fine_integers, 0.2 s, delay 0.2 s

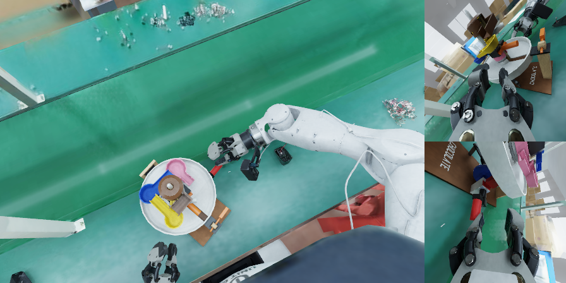R 410 -96 103, 0 94 -33, 51 29 81, 47. L 228 129 206, 84 -54 -4, -46 -66 -59, 20. Camera 216 4 910, 29 -14 -95, -44 -90 0
40980,-9553,10317,-6180,-22627,-16005,4713,22757,12867,20568,-18380,12707,-21501,1962

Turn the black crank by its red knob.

38869,-10462,8454,-6190,-22641,-15855,4702,22761,12869,20563,-18358,12716,-21512,1972
